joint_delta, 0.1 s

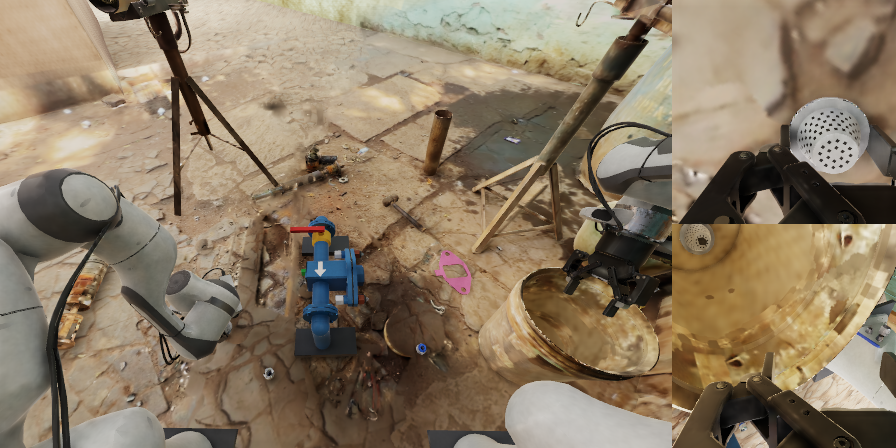R joints -60 12 24 -120 -7 92 -123, 293 -557 373, -55 33 -77, -83 -10 55, 81. L joints 26 55 -22 -137 -61 202 -49, 352 390 8, 0 1 -100, -87 -50 -1, 62. Camera 60 -12 919, 64 1 -76, 1 -100 -1

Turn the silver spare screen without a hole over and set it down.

L505496496495502497499460
